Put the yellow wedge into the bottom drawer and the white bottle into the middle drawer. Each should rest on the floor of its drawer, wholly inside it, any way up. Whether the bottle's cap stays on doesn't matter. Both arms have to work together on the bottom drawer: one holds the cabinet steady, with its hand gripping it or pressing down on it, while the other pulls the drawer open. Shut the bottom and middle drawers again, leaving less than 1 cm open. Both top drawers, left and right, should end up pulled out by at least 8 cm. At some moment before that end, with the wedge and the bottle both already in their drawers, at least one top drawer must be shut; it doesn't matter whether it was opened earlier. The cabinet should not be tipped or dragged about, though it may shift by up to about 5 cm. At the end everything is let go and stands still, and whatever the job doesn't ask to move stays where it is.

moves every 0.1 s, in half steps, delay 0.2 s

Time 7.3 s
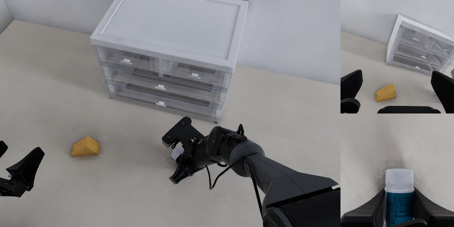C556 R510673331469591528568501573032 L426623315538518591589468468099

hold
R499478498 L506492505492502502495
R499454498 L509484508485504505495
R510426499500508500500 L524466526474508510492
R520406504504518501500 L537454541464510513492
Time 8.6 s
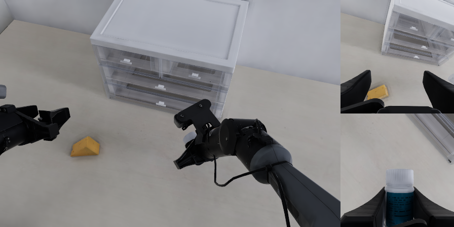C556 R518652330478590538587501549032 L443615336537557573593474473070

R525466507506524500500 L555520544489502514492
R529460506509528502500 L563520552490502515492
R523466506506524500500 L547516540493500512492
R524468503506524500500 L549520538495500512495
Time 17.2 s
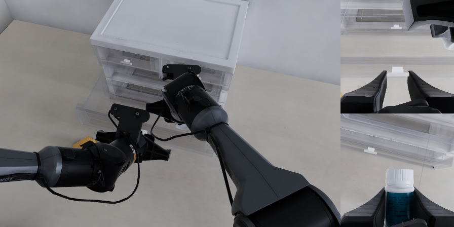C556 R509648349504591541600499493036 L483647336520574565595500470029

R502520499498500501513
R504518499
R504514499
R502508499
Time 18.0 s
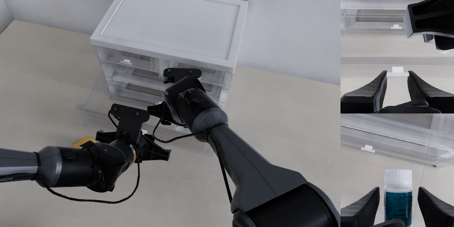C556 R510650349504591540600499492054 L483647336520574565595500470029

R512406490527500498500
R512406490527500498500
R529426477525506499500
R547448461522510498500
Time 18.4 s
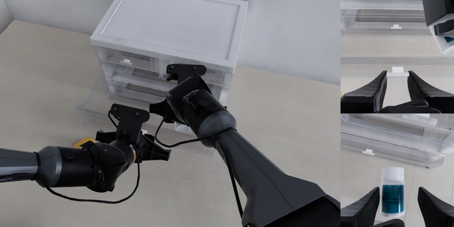C556 R512640347505587549600499492054 L483647336520574565595500470029

R549462460518512497500
R557472460516512497500
R559478460516512499500
R560484461516512499500
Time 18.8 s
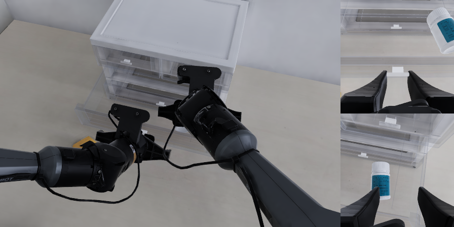C556 R519635340509583555599498487054 L483647336520574565595500470029

R543486475512510499500
R534484482512508499500
R530484483510506499500
R532484482510506499500
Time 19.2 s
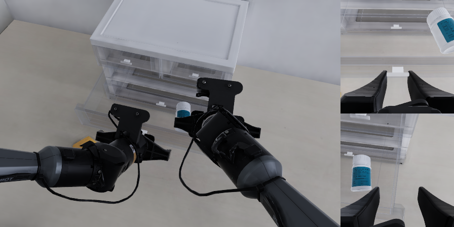C556 R528635334513580559598499481054 L483647336520574565595500470029

R529484485508506500500
R523486487508504500500
R520486490508504500500
R518486490508504500500
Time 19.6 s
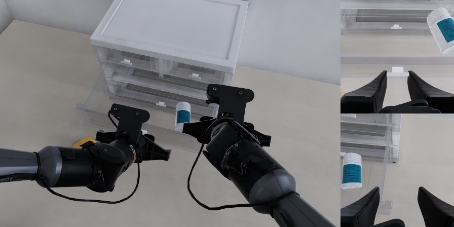C556 R532634331515578561597499478054 L483647336520574565595500470029

R517486493508504498500
R516486491508504498500
R515486494506502498500
R510486497
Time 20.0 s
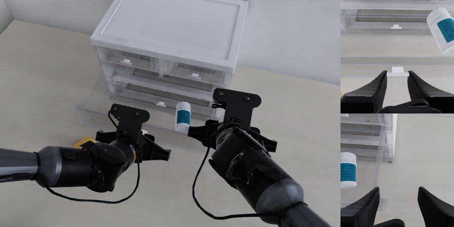C556 R534634329516577562597499476054 L483647336520574565595500470029

R506486500
R504486501
R502488501
R502488501
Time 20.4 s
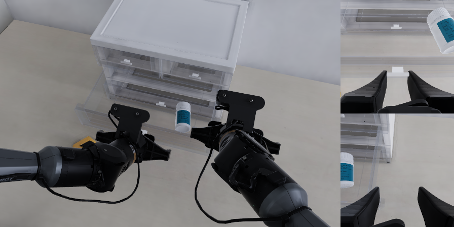C556 R535634329517576562597499475054 L483647336520574565595500470029

R502488501
R502490501
R502492499
R502496499
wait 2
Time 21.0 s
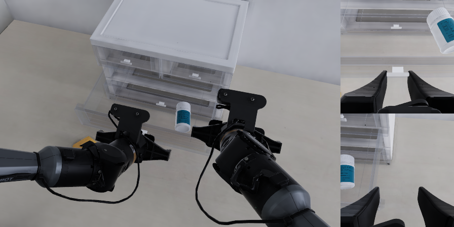C556 R535632329517575563597499475054 L483647336520574565595500470029

hold
L506498519
L509498539
L517496564
L524496582
L526496580
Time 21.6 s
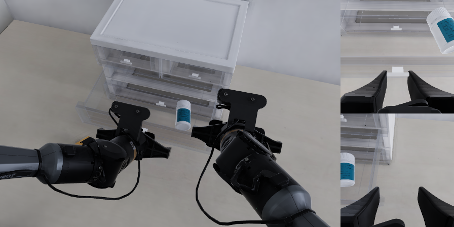C556 R535633329517575563597499476054 L485647341521574564595500469029

L526496582
L528496586
L524496581
L524496582
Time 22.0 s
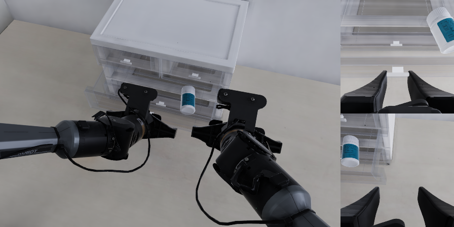C556 R535633329517576563597499476054 L488647352521574564595500469029

L526496586
L520496569
L516498556
L512500549
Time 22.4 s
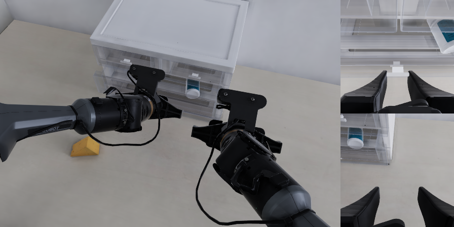C556 R535633329517576563597499476054 L492647365520574564595500469029

L511500536499500498526
L508500521499500498526
L503502512499496496515
L499504511498492494500
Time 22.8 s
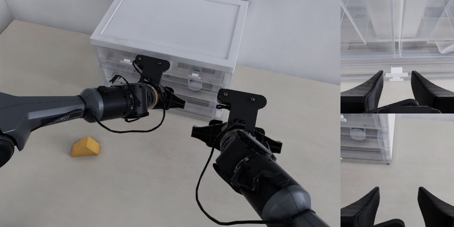C556 R535633329517576563597499476054 L494647369522574564594502466052

L497504511498492494500
L497504511498492494500
L497504511499492496500
L498504507498494499500
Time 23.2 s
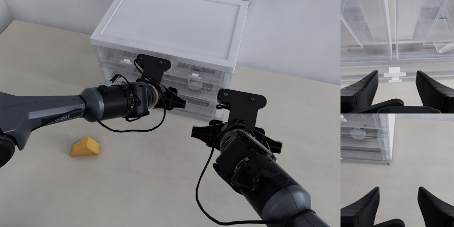C556 R535633329517576563597499476054 L494647369522574564594501467053

L497502505
L490502480
L482504460
L465506444493510506515
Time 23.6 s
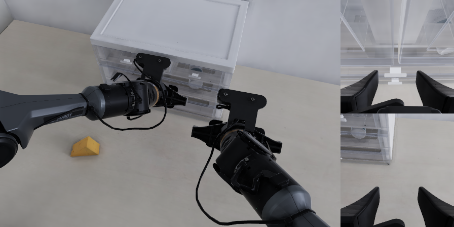C556 R535633329517576563597499476054 L494647370521574564595500469053

L458502437488520510515
L456502444481530514508
L453504453477534515500
L446508460476536518500
